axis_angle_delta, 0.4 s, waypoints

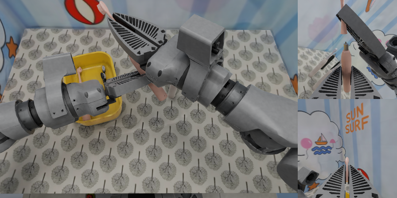R 471 -11 306, 75 66 0, 66 -75 -5, 9. L 396 -72 216, 25 -96 -8, -66 -24 71, 26. Base. Camera 177 -28 580, 40 -7 -91, -16 -99 1

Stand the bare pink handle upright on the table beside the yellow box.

right position: 6.7 1.9 -7.1; rotation: -0.17 0.76 -0.62 21.2; gripper: 0.0
left position: 3.2 11.1 0.1; rotation: 0.64 -0.35 0.69 17.3; gripper: 0.0
base: 0.0 0.0 0.0
